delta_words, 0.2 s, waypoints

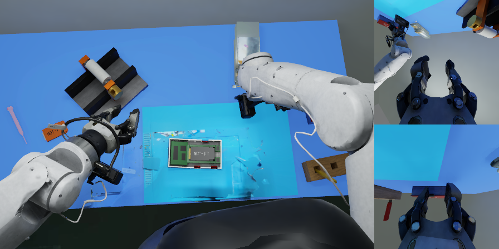R 299 980 336, 51 86 8, -15 0 99, 39. L -135 760 221, 43 60 67, -89 15 44, 37. Camera 1005, 0 97 25, 100 0 0

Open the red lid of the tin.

R right 11 down 3 away 1 tipaway 1 tipright 1 open 1 L right 0 tipaway 0 close 2
